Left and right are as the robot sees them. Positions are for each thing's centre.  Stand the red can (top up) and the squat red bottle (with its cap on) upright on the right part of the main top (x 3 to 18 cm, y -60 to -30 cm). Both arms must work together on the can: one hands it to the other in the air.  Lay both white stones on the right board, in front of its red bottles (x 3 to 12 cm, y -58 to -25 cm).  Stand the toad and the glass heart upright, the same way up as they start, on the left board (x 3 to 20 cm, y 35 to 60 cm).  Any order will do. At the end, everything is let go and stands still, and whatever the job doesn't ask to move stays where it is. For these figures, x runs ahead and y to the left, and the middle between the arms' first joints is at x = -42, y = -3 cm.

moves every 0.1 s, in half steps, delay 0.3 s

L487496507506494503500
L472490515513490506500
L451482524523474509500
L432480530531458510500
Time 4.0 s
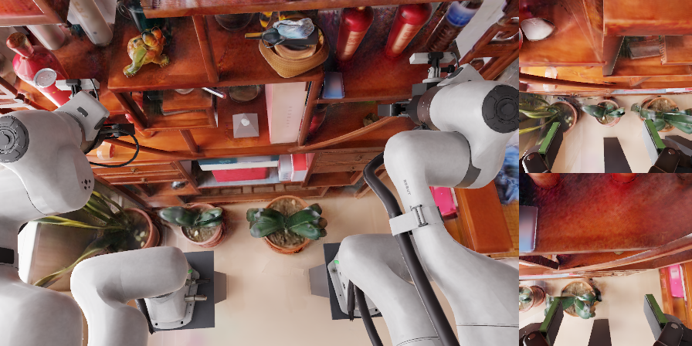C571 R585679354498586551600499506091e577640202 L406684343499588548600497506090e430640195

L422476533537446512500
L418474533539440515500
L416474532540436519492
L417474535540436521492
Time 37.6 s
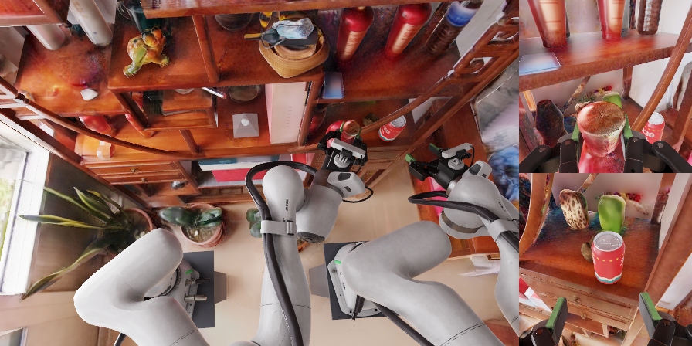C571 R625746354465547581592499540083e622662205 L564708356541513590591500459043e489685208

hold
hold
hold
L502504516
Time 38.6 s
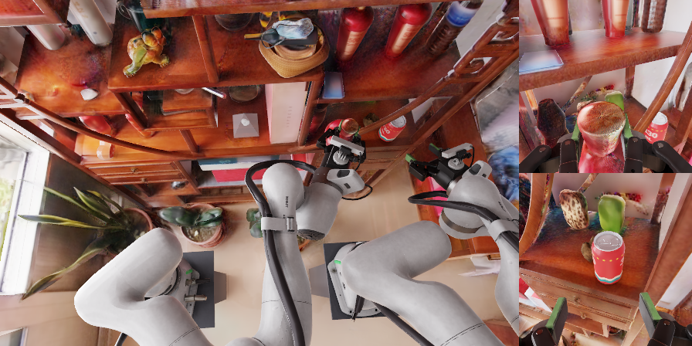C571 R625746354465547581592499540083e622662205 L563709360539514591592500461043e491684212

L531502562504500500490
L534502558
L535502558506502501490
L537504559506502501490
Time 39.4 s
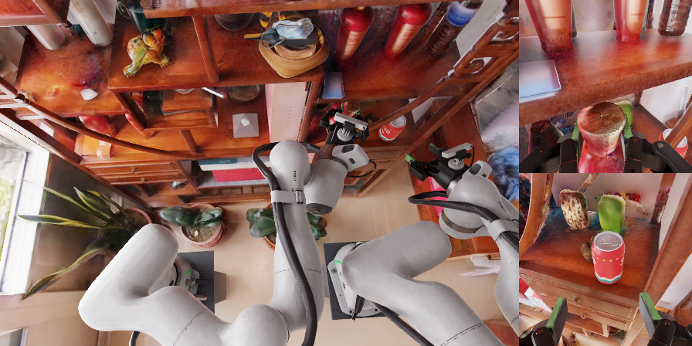C571 R625746354465547581592499540083e622662205 L567710377537514592593499463043e499686226

L539540549
L533550542
L530558534502498498490
L523560529
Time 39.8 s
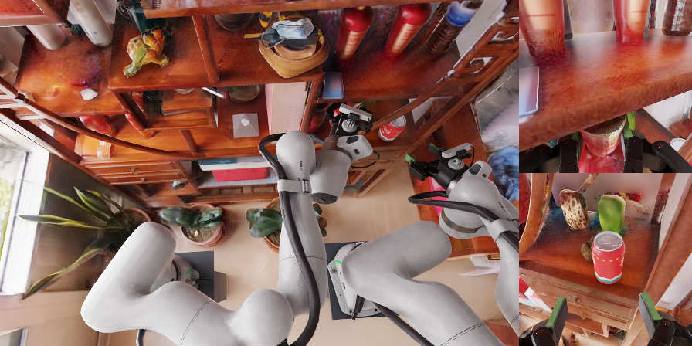C571 R625746354465547581592499540083e622662205 L571712384536513592593501463043e502690233

L519562524
L513562524
L507560523
L503560525
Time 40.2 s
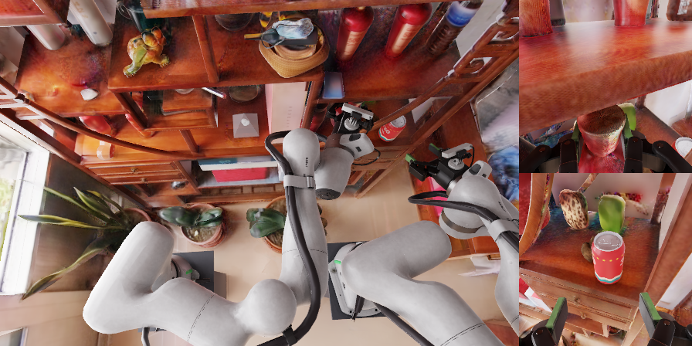C571 R625746354465547581592499540083e622662205 L574720388536514592593501464043e503696237

L499560526
L493560527
L489560527
L489558525500498498490
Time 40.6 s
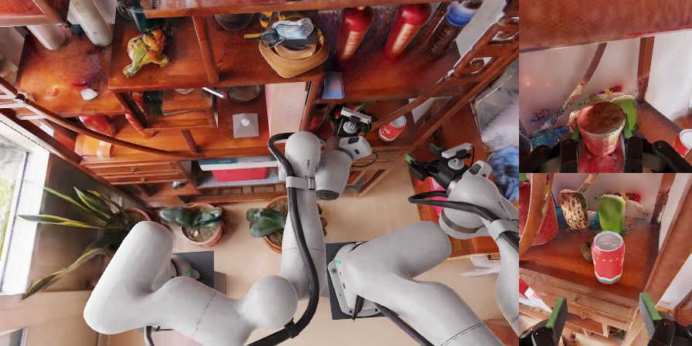C571 R625746354465547581592499540083e622662205 L575729389536513592593501463043e503703240

L491556523496498500490
L496548520492498501490e505494529
L498542518488498501490
L496538514490498501490
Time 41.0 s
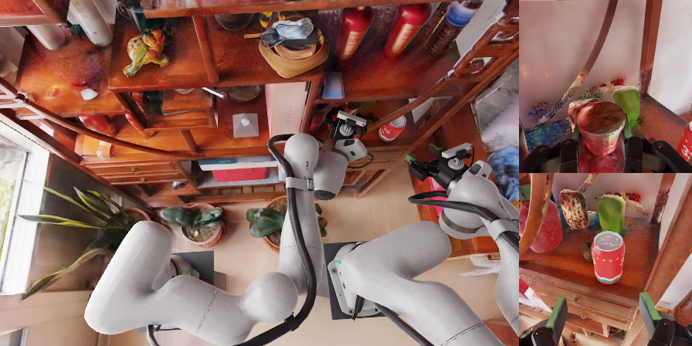C571 R625746354465547581592499540083e622662205 L574737391536514592593502463043e502709242

L495536509492498501490
L495520507494498499490
L495510505
L493504507
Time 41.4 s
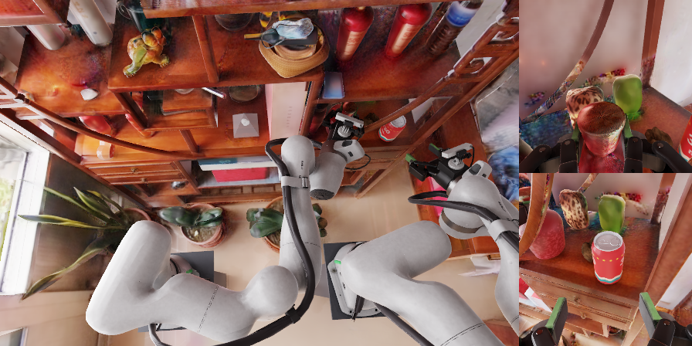C571 R625746354465547581592499540083e622662205 L574743392536518592593501463043e503709244

L493504507
L491504509
L491504509
L493504507
L495504505
